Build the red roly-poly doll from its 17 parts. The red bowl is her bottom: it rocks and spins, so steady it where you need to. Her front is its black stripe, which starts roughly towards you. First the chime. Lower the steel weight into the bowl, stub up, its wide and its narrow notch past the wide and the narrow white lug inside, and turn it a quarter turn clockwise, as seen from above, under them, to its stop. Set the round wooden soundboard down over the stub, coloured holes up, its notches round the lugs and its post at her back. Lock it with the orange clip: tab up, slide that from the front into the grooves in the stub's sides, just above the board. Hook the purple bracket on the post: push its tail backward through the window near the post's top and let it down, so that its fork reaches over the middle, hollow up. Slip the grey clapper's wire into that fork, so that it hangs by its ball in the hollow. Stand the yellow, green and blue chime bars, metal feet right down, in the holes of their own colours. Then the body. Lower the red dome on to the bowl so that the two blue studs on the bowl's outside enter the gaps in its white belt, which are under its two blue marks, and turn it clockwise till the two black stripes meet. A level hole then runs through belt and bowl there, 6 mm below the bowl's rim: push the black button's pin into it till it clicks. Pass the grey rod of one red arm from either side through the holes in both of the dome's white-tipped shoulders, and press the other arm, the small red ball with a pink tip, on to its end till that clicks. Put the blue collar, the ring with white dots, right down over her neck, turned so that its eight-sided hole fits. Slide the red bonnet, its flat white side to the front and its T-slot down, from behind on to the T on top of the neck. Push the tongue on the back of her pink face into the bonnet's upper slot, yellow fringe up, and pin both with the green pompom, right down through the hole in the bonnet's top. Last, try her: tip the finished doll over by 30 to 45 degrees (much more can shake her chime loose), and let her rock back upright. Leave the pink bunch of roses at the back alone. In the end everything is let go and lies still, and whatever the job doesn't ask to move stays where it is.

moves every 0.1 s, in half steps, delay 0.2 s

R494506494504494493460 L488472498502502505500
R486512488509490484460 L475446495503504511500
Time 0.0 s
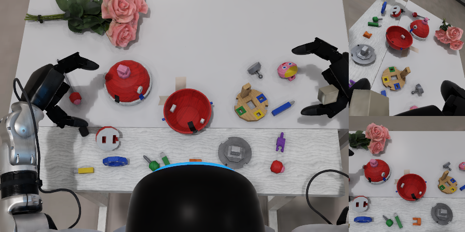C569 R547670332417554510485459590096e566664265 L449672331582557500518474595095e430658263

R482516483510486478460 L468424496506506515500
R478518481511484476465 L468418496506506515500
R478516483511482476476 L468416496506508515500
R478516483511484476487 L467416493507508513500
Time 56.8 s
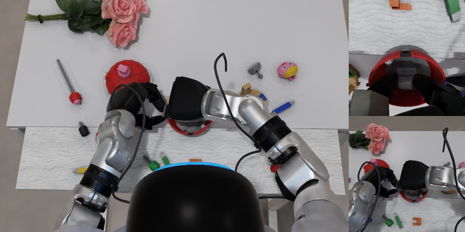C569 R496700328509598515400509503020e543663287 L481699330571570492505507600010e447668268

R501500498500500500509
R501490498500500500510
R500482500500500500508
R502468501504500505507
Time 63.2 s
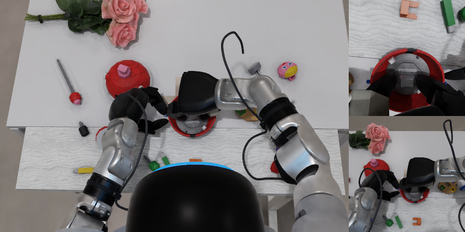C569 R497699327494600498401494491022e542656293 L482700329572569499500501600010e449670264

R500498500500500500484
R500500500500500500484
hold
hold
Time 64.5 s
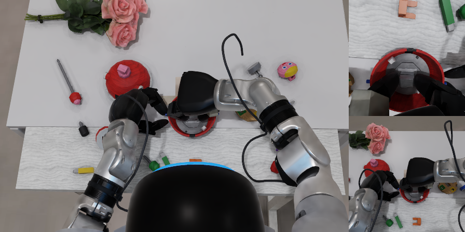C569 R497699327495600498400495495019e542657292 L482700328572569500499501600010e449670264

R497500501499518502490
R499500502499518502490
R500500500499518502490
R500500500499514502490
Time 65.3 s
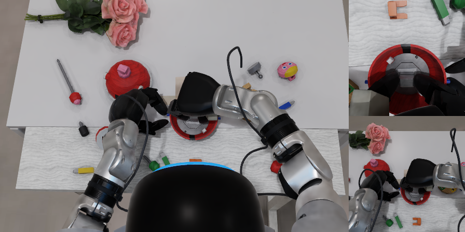C569 R498700327495600498401496510019e544662288 L482700328572569500499501600010e449670264

R497494501
R497494501
R497496501
R497498501
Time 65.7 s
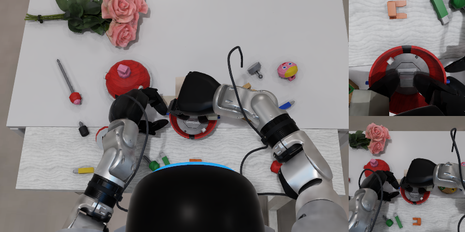C569 R498700327495600498401495511019e544662288 L482700328572569500499501600010e449670264

hold
hold
hold
hold
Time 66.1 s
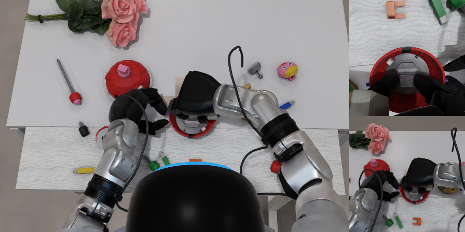C569 R497700327494600498401494511019e544662288 L482700328572569500499501600010e449670264

R500500500501502498490
R500500500501504498490
R500500500501506498490
R500502500500506500490
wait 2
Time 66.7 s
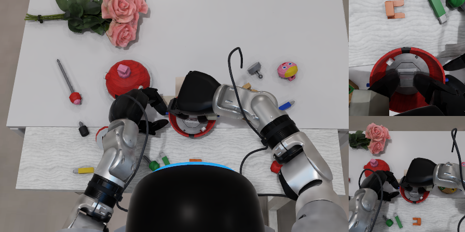C569 R497700328494600499401494513019e544663287 L482700328572569500499501600010e449670264

R498502499500502500514
R497502501500502500508
R497502501500500500518
R498506499499498497515
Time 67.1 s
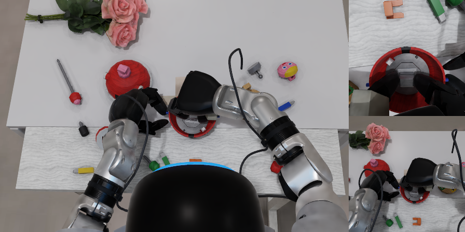C569 R497700328493600499401494515019e544663287 L482700328572569500499501600010e449670264

R503508499499500497513
R504508497499500497509
R504508497499500497507
R504508497498500495506
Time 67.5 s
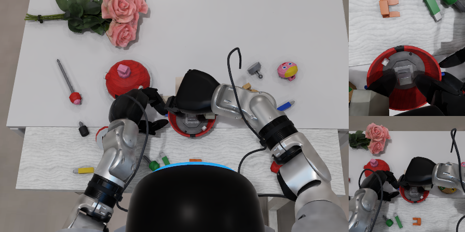C569 R496699328492600499401492515027e543663287 L482700328572569500499501600010e449670264

R504508497497500496506
R504506497499500497506
R503504499500500500505
R500500500500500500505
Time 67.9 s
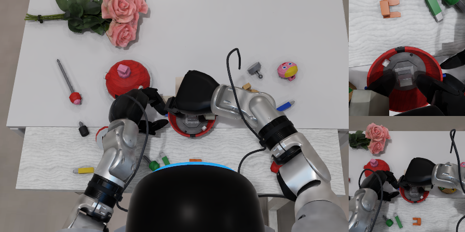C569 R496700328493600499401493515028e543663287 L482700328572569500499501600010e449670264

R500500500500500500505
R500500500500500500505
R500500500495494497507 L501500498
R499502502490488492507 L504500497500496500500
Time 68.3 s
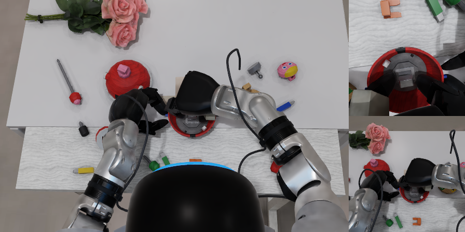C569 R497700328493600499401494514028e543663288 L482700328572569500499501600010e449670264

R502504501485484489507
R501506498483484490506
R504506497480484491500
R504506497480484491500
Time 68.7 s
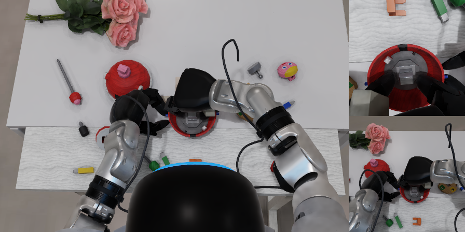C569 R497700329499600494400499508030e541659291 L482700328573568501498501600010e449670264

R506508494486490492477
R511512492492498493477
R506506497497500498483
R502500501500500500494
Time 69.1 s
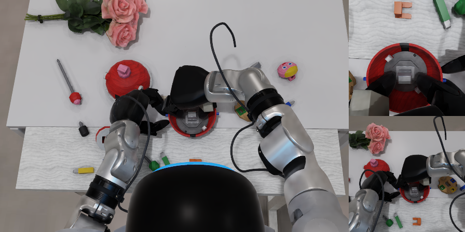C569 R496700329504599486400504499024e535652296 L482700328572569501497501600010e450670263

R503500502498502499494
R502500501500500500494
R502500501500500500484
hold
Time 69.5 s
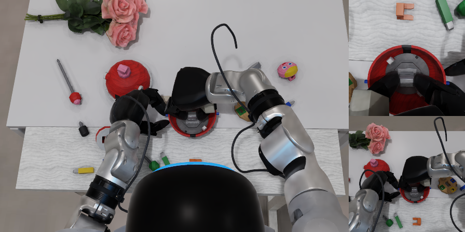C569 R497701328504599485400504499019e535652296 L482700328572569501497501600010e450670263

hold
hold
hold
hold
hold
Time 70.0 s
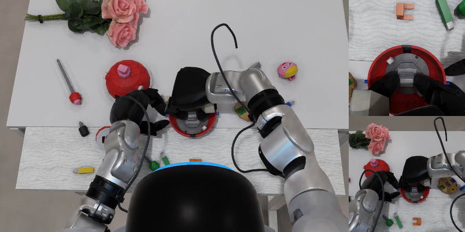C569 R497701328504599485400504499019e535652296 L482700328572569501497501600010e450670263

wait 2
R500500500500508500490
R500500500500514500490
R497498501499526502490
R496498500499534502490
R496498500499538502490
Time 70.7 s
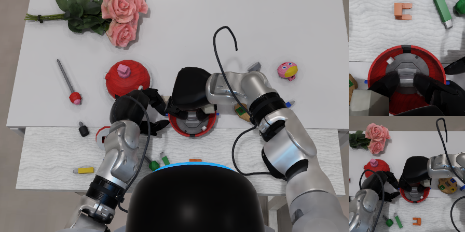C569 R497701328504599485400504504019e537655295 L482700328572569501497501600010e450670263

R497498498499540502490
R498498499499540502490 L499500497500498500500
R497498501500542504490 L500500496498496499500
R500498500499542502490 L500500496498494499500
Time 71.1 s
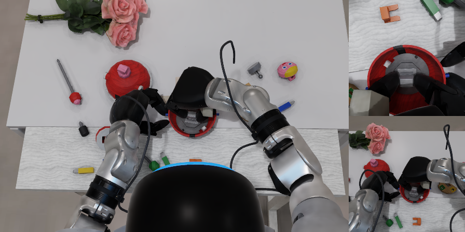C569 R497701328501599485403504525019e540662289 L482700328572569502497501600010e450670263

R500498500500540500490 L500500496500492500500
R498498499500540500490 L501500494500492500500
R497498501502540501490 L501500494500492500500
R499498502502542501490 L502500497500492500500
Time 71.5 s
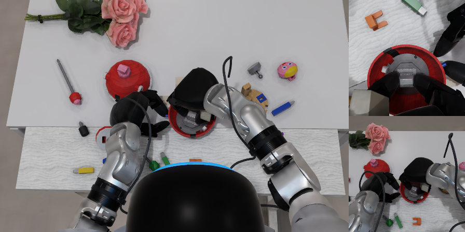C569 R497701328496599484412504548019e540667283 L482700327572569504493501600010e450671262

R499498502502542501490 L503498495500494500500
R500498500502542501490 L503498495500494500500
R500498500502540501490 L504498493500494500500
R500498500502540501490 L504500493500494500500
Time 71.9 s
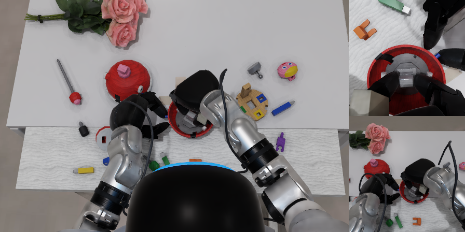C569 R496701328492599485426504567019e537670279 L482700326572569508488502599011e452671261

R500498500502540501490 L504500493502494501500
R500498500502540501490 L506500494501494498500
R500498500503540499490 L506500494501494498500
R500498500503540499490 L504498493500494500500
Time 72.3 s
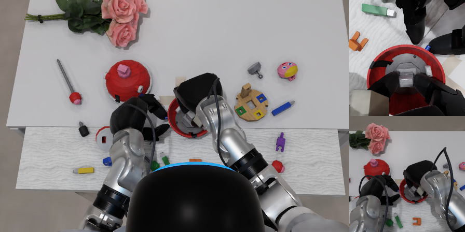C569 R496701328488598487444504582019e532672276 L482700326571569511484501599011e453672259

R500498500504540497490 L501500494500494500500
R501498498504540497490 L503500495500492500500
R501498498504540497490 L504500493500492500500
R501498498503540499490 L501500494499492502500
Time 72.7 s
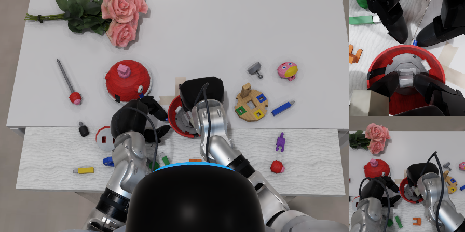C569 R496701329485598490465504594019e527672273 L482700325571569514480501598011e454672258

R498500499503538499490 L504500493499494502500
R499500497504526497490 L503502495
R499498497502512497490e495496504 L502502497
R501498498e504500505 L502502497
